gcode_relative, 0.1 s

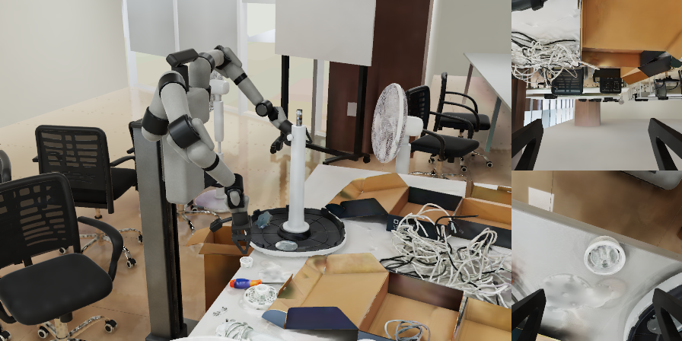R 275 -128 86, 13 5 -99, -33 94 0, 90. L 352 416 309, 82 -7 -57, 8 100 0, 88. Camera 860 -1661 965, -31 89 -34, 94 33 0

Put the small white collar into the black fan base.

T1 G91 G1 X1.1 Y1.9 Z-17.0 A-0.1 B0.1 C0.0 S69.9
T2 G91 G1 X0.0 Y0.0 Z0.0 A0.0 B0.0 C0.0 S89.9
